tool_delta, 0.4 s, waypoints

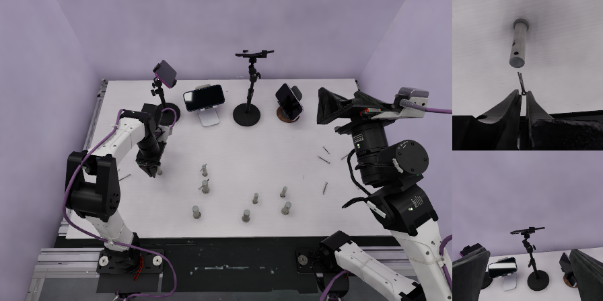R 246 464 423, -10 -28 96, 93 30 19, 86. L -245 884 454, 0 100 3, 98 0 -21, 5. Camera 960, 0 85 52, 100 0 0

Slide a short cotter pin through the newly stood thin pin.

R500500500500500500501 L498500506499497502495
